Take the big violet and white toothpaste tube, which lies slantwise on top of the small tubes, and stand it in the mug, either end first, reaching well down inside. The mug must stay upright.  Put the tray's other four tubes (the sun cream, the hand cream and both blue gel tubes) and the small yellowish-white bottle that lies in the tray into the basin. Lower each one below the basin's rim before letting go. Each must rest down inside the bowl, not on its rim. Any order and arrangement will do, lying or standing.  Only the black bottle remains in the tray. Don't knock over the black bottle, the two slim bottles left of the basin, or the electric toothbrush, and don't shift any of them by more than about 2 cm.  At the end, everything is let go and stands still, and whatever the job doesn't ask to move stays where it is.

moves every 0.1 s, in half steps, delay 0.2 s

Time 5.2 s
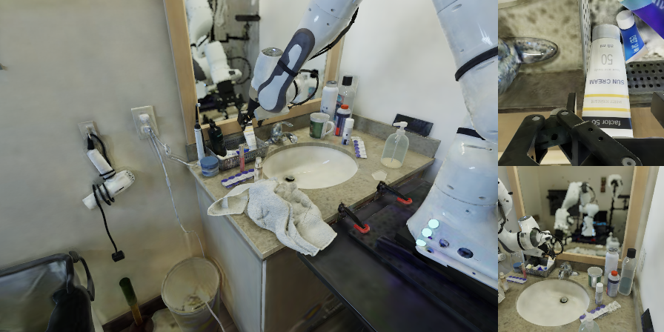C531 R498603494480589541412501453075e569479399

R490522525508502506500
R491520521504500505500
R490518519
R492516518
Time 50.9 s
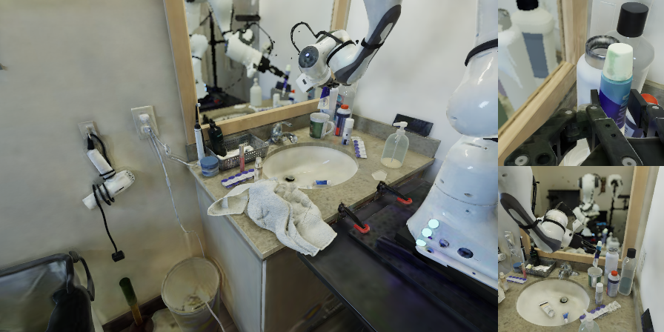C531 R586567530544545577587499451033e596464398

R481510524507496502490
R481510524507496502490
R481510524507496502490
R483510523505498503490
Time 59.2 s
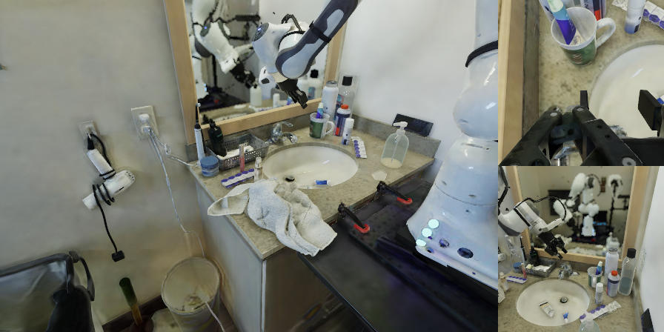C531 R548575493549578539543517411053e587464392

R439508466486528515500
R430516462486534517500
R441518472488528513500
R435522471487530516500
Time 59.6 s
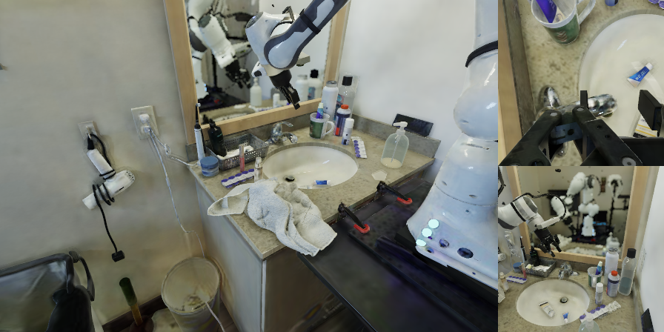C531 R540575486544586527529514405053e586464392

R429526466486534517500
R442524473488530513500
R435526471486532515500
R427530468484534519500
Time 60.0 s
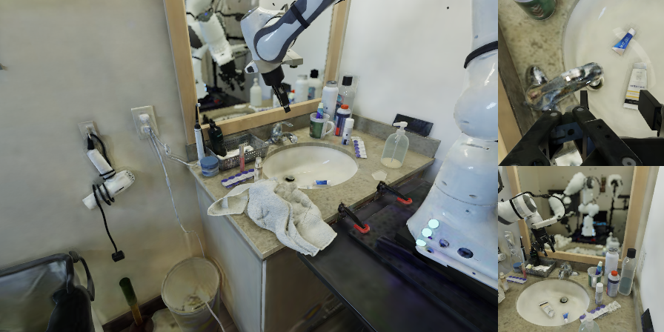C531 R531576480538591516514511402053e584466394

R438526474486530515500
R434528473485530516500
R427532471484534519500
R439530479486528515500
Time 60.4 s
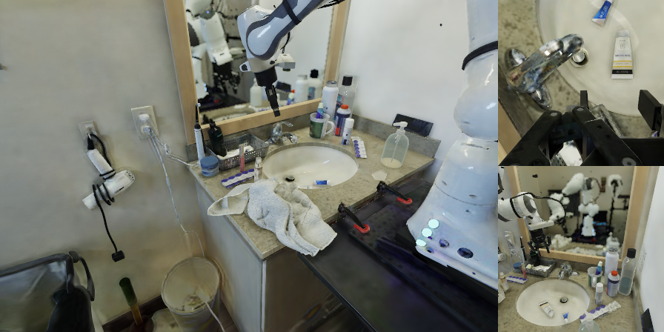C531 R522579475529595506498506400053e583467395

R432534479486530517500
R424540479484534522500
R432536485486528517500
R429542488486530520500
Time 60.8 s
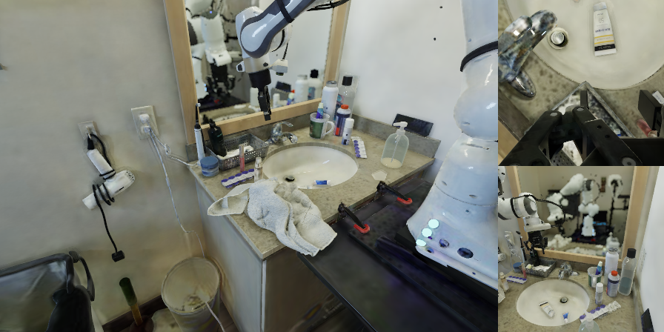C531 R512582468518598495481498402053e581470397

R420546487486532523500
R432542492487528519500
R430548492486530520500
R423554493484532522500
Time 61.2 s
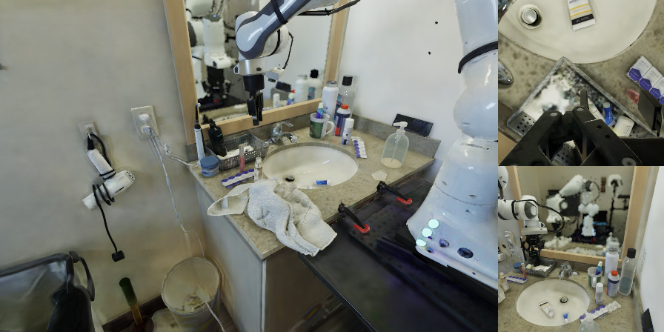C531 R503586465508599489470491405053e580472400

R431548496486528520500
R429554501486528520500
R429554501486528520500
R430552502484528519500
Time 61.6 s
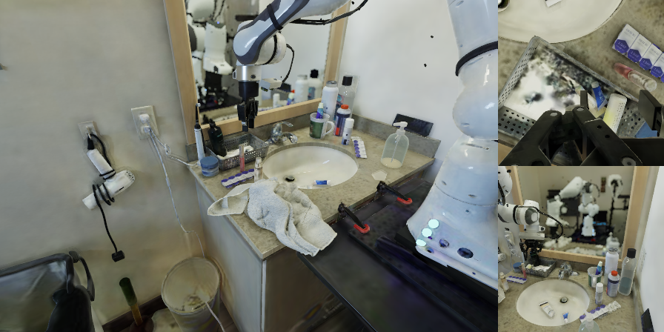C531 R493593463494598483456482412053e578476403

R447540503486520515500
R453534504488518513500
R457530505489516512500
R459528504491514511500
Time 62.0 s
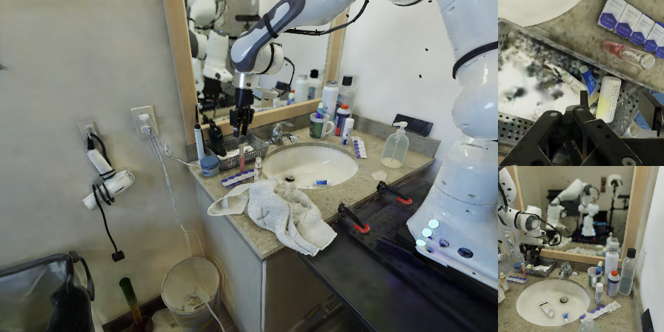C531 R486598463484597480449475418053e577480406

R463528503491512511500
R464526502491512508500
R469524503491510508500
R470522502491510508500
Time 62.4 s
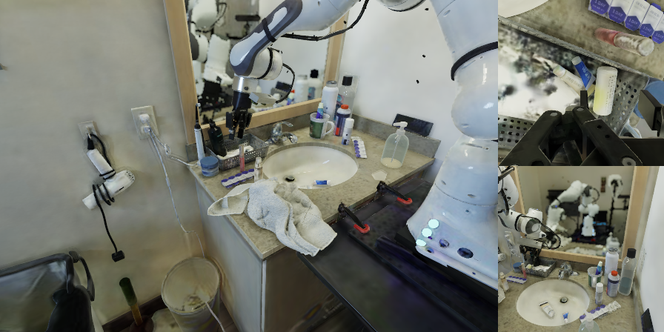C531 R482600462479596479446471421053e576482407

R470522502491508508500
R471522504491508508500
R477518504492506507500
R481516506494504505500
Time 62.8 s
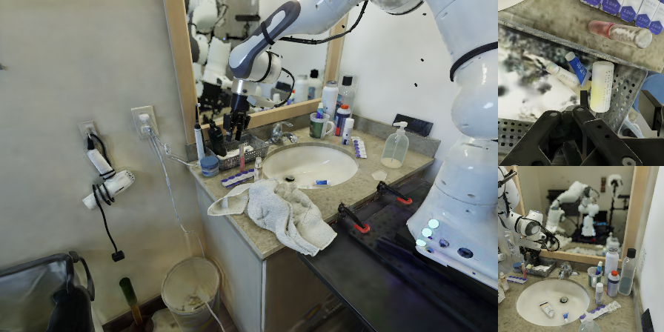C531 R480602462476595479444468424053e576483408

R485512505494504502500
R487510503494502502500
R487510503494502502500
R487510503494502502500
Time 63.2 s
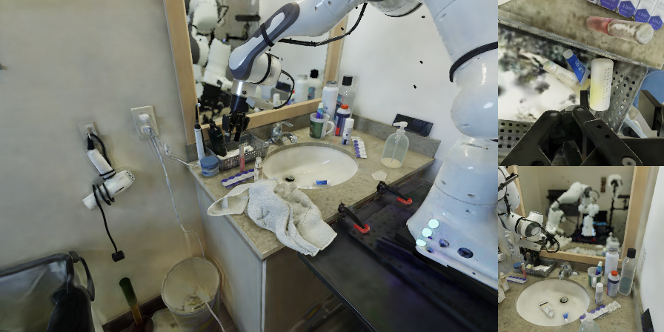C531 R479602462475594479443468424053e576484409

R490510504
R494510502
R498506501
hold
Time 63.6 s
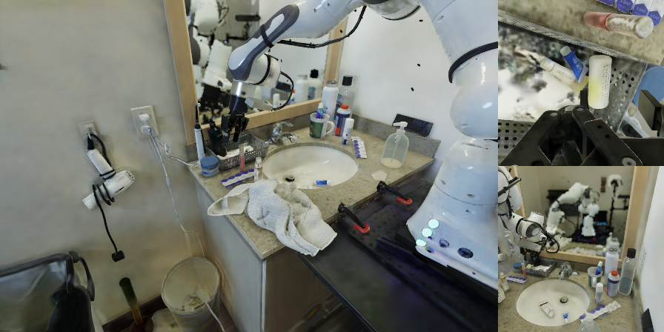C531 R477604463473594477443465426053e576485410

R503496497
R505496496
R505496496
R506498498
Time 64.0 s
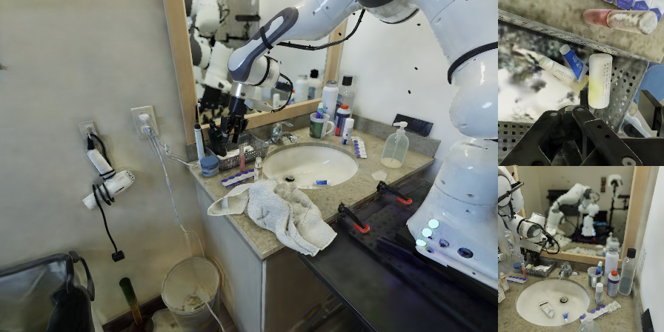C531 R477604463473593476443465426053e575486411

R506498498
R504498499
R504498499
R504498499
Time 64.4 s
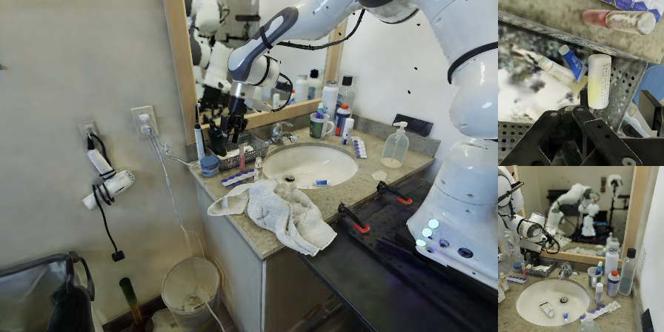C531 R477604463473593476443465426053e575486411

R495526491503500497485
R488550486505500496485
R481566484505500496488
R475576487506500498500
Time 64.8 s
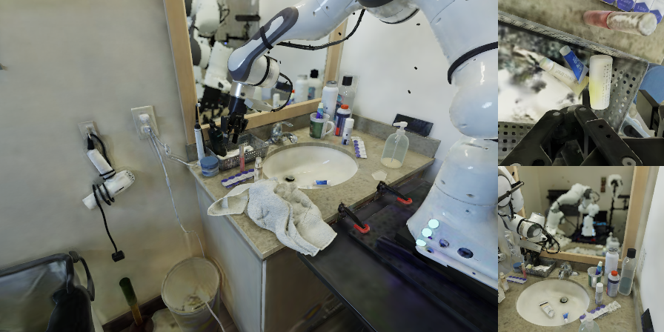C531 R477606461475594476443466425039e574488411

R476574494507500499500
R477566501506500500500
R481550509506502500500
R482540513507502502500
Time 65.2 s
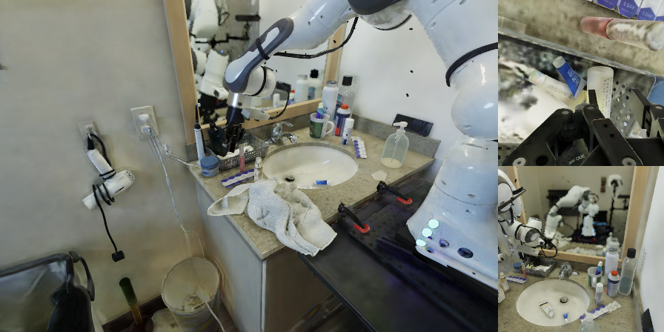C531 R475614458477594476443467425038e572490412

R483534514507502502500
R482532513506502500500
R484534512
R481534511
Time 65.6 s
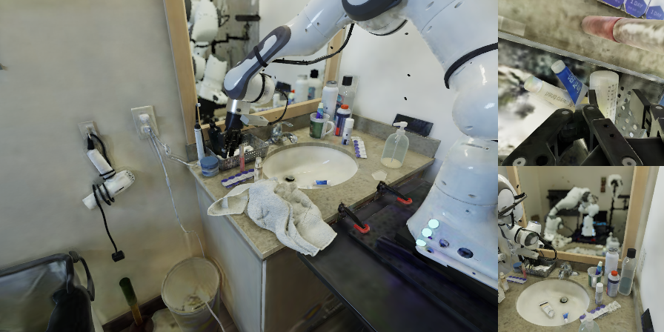C531 R474618458476594476443467425038e571493412

R482536510507502502500
R484532512507502502500
R486526512
R488520513
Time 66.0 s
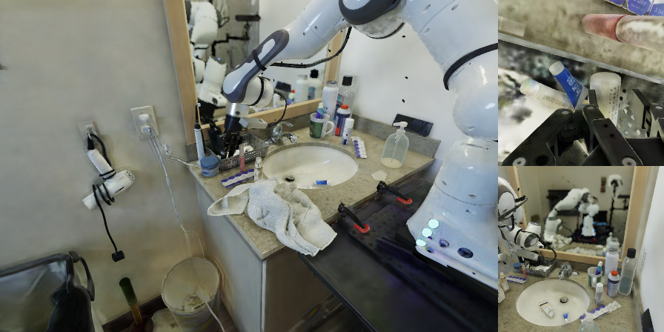C531 R473620457476594477443467425038e570495413

R489516515
R489516515
R491514511
R492512507
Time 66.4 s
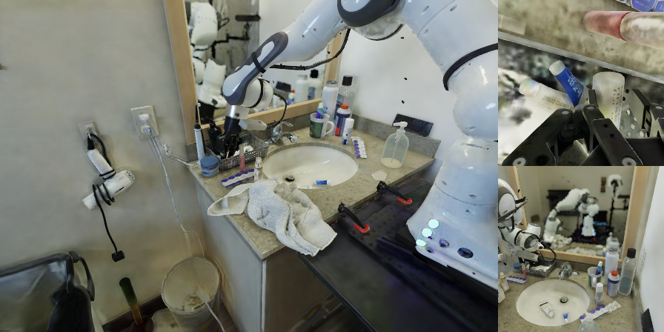C531 R473622458476595479442468425038e569496413

R495506504
hold
hold
hold
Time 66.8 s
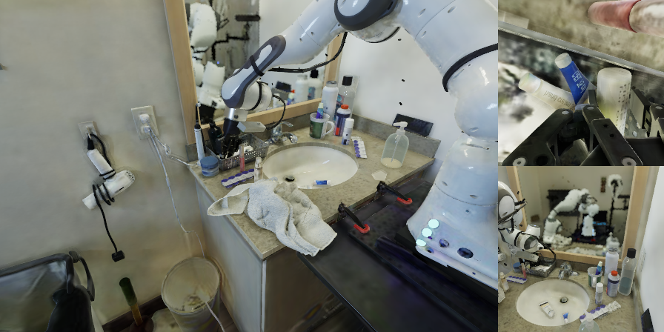C531 R472623459476595480442469424038e568497413

hold
hold
hold
R502500499498500501463
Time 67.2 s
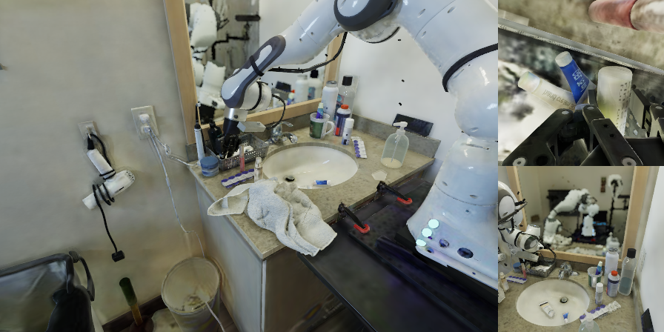C531 R472623459476595480442469424038e568497413

R502500499498500501463
R502500499498500501466
R502500499498500501471
R502500499498500501472
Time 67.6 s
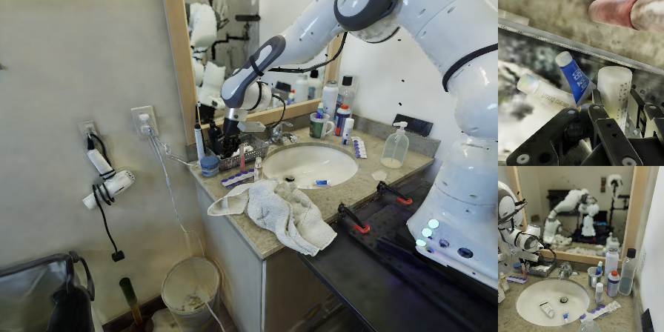C531 R472623459476595480442469424029e568497413

R502500499498500501472
hold
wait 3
R504478499
R506456500
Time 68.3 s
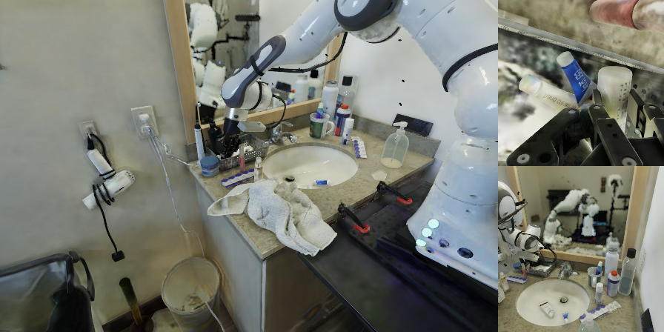C531 R472623460475595480442469425028e568496413

R507424499
R509396498
R512372490
R514360483
R517394477
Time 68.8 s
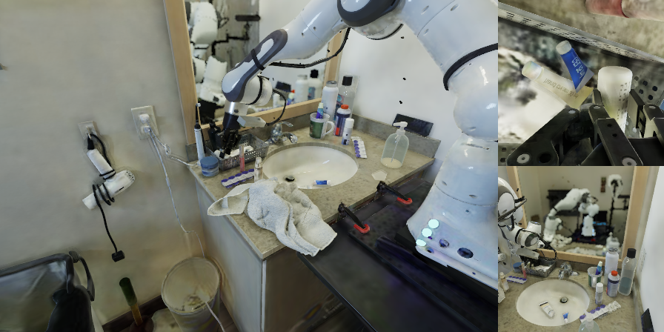C531 R471612462473594480442468425028e570492411

R520432477498498494490
R521468479498500494490
R518486481498500494490
R517492483
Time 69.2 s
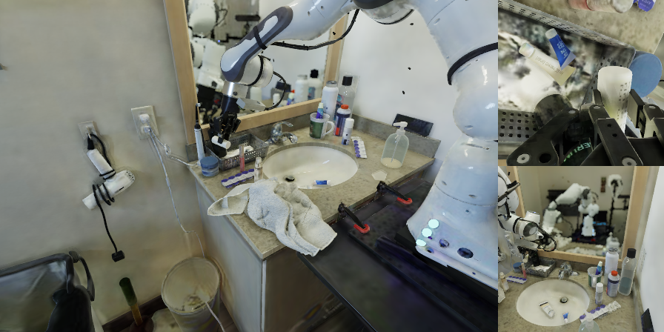C531 R471602461474594480444468424028e572487409

R515488487
R512484490
R510484494
R507488496
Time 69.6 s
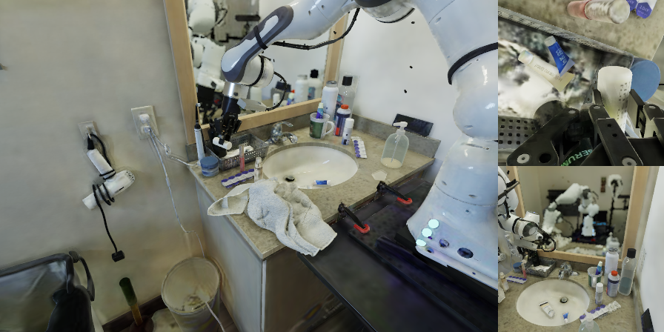C531 R472602459475595479443468424028e573485408

R504494499
hold
R498504501
R498506501
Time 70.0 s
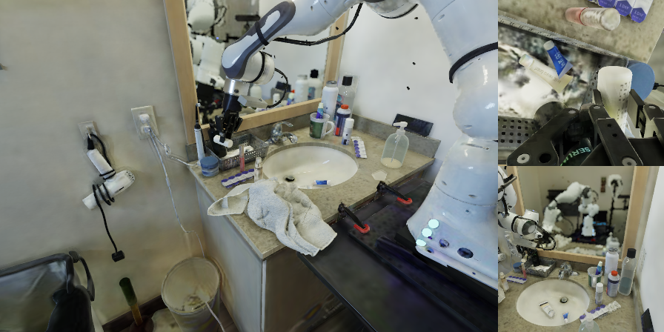C531 R473600459476595479443468424028e573484407

R498504504
R498504504
R497504505
R495504504
R497504503
R495504504
R521494519
R546484532503500500490
R569474543506500500490
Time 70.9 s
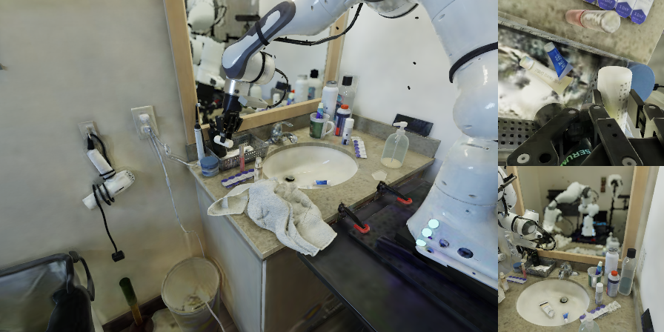C531 R474600459476595479442468425028e574483408

R560476533
R572474525506496500490
R579474519507496499490
R589476518507496499490
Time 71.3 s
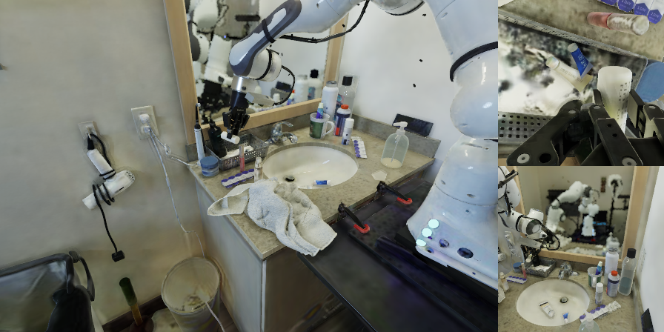C531 R481598466475595481440470426028e578481408

R601482513507496499490
R606490509506496500490
R608498502507496502490
R577498497505496503490
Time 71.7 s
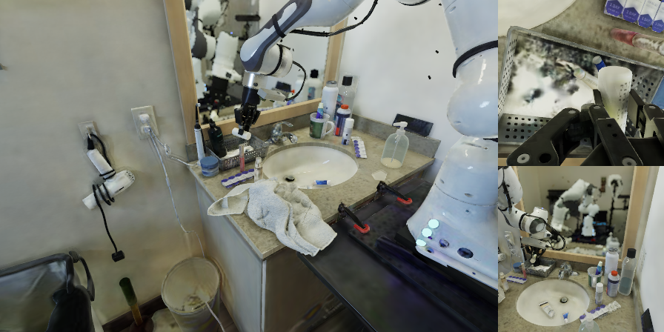C531 R494597469477596482440472425028e583477407

R574500491505498503490
R576504487505498503490
R587506488507498505490
R569502488504496505490
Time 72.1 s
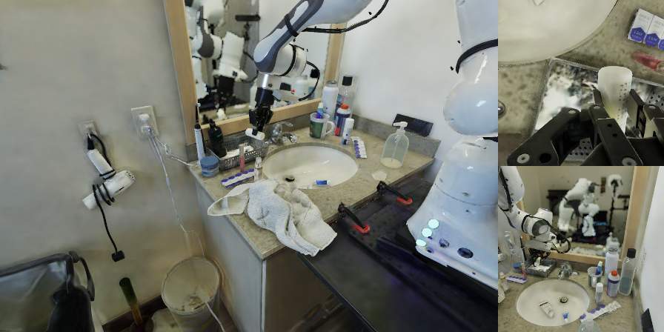C531 R508599470478596483439473425028e588473405

R575504488504496505490
R577506489504498505490
R586512486507498505490
R567506489507498505490
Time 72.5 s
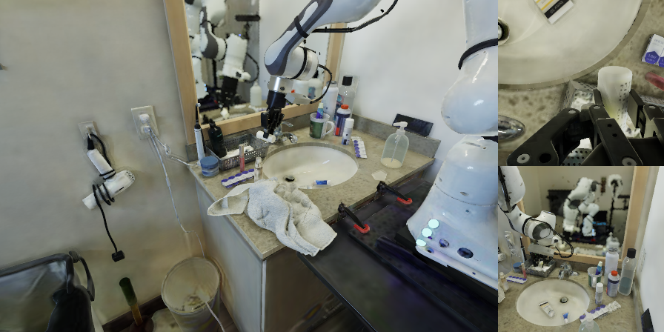C531 R519602469478596484440473425028e592470404

R569508488507498505490
R573512487505498503490
R585518488505498503490
R566510491505498503490
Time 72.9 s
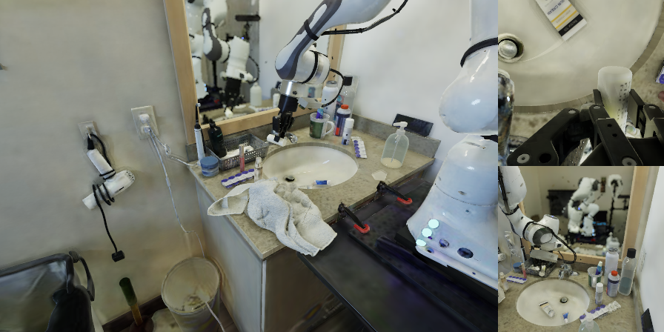C531 R528605468478596484439474425028e595468403

R566516493507498505490
R567522495507496505490
R577530497507496505490
R561520497505498503490
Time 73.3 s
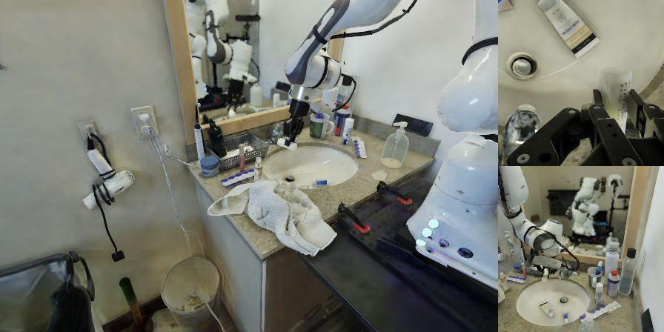C531 R538610467478596485439474425028e598467403

R558532503505498503490
R552542508505498503490
R556558510507498505490
R547578518507498505490
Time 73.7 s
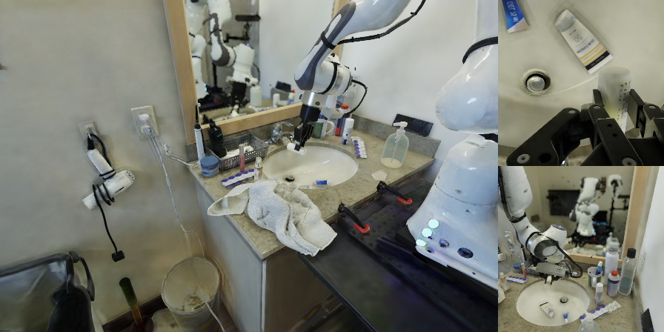C531 R549615466478597486439475424028e601468405

R537592524505498503490
R525600529505498503490
R513602536505498503490
R504604544505498503490
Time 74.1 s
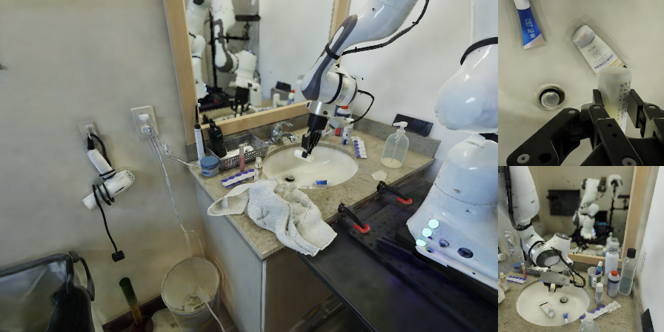C531 R556625467478597487439476425028e602473410

R501606550505496503490
R498606547505496503490
R498600541507496502490
R499590535506496500490
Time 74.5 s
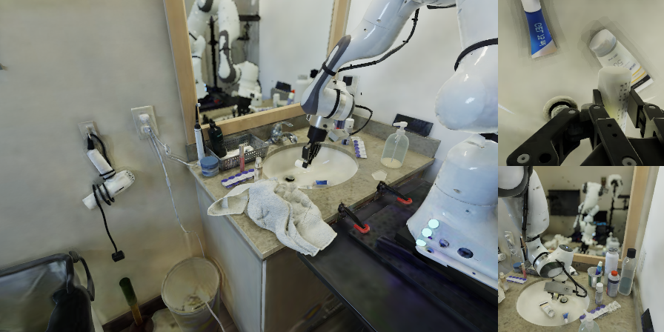C531 R557639470477597488438476425028e602482419

R498572531506496500490
R498560528506494500490
R497550524506494500490
R499544520506494500490
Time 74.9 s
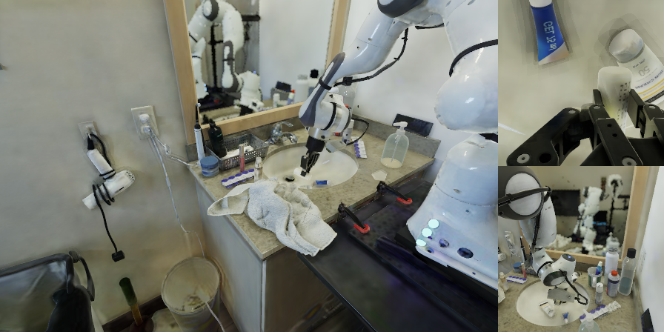C531 R557650472477596488438476425028e602491425

R500538518506494500490
R502534517507494499490
R502532517507494499490
R503532516506494498490
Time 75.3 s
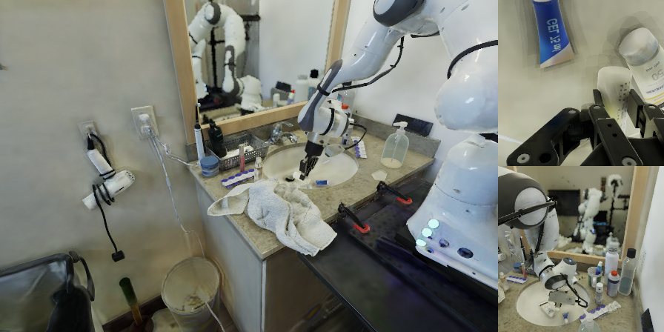C531 R556654473476596488438475425028e601496427

R502532514504494499490
R502528514504496499490
R502522514504496499490
R502516514507494499490
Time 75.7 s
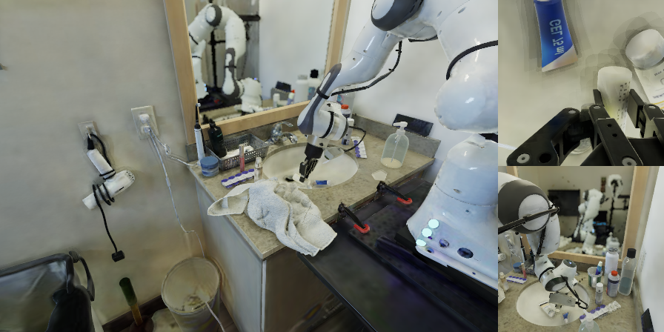C531 R556657473476596488438475425028e601498428

R503512516507494499490
R502512514506494498490
R503510513504494499490
R501510510504496499490
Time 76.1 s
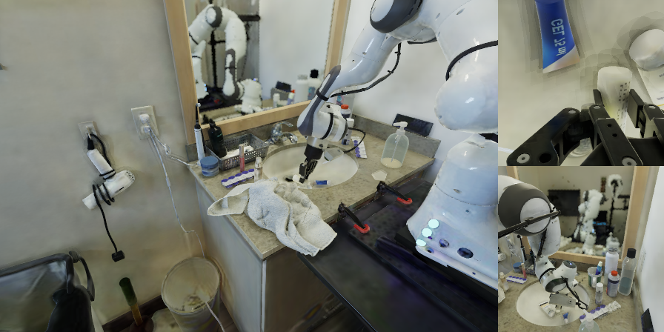C531 R557658474476596488439476425028e601499428

R501508507
R500506503
hold
hold
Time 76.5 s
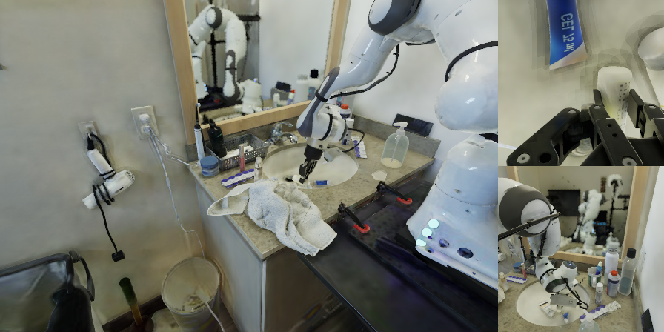C531 R557659475477597490440478423028e600500429

hold
hold
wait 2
R502498499500500500514
R502498499500500500514
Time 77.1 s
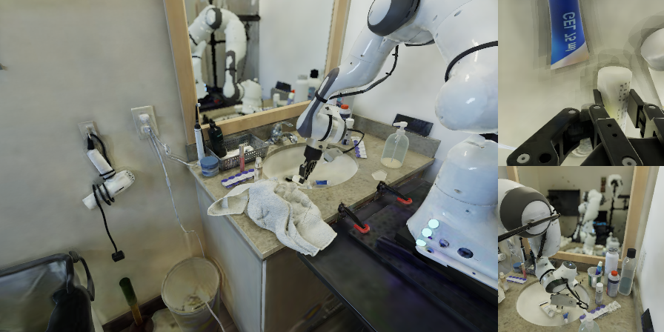C531 R557660475477597490440478423028e600500429

R502498499500500500514
R500498500500500500507
hold
hold
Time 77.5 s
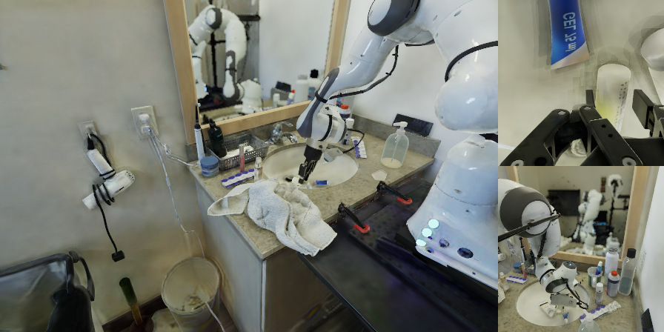C531 R557660475477597490440478423042e600500429

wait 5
R504454499
R507410499
R497372484498496501500
R487348461498492501500
R476340439496488501500
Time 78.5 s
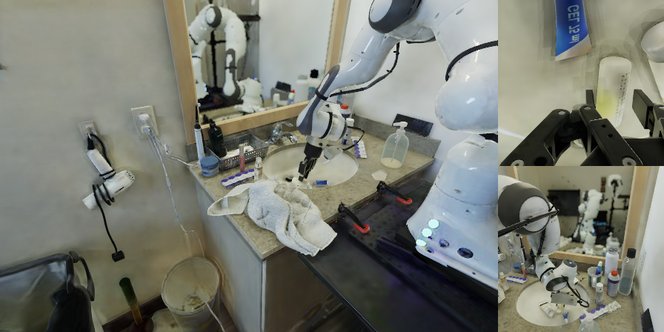C531 R556651478477597492441479422042e600493425

R471340424496488501500
R466348421496484501500
R461354425497482503500
R447364435497476503500
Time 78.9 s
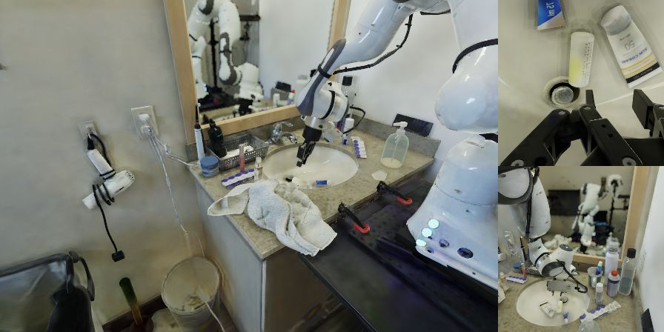C531 R550631473476597491447479418042e601480416

R434374446498468504500
R429398461500464506500
R428422475501462504500
R437444486501466504500
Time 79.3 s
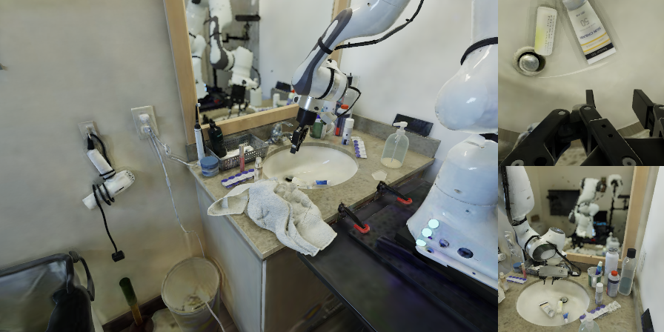C531 R537611466474596488462478410042e600468405

R432460498501464504500
R427468507501462504500
R431476512500466503500
R421486518500466503500
